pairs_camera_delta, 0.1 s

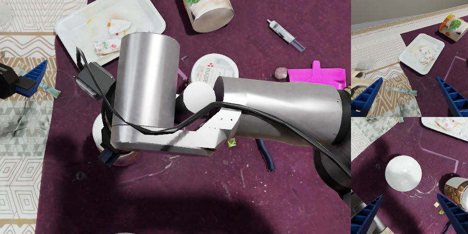R -72 20 690, -17 14 98, 63 -74 22, 101. L -297 -114 733, 31 -54 78, 93 35 -12, 101. Camera 849, 0 -30 -95

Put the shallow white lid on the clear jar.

R: position x=-18 y=+6 z=+19 rotation rx=-2.7 ry=+0.7 rz=-2.4
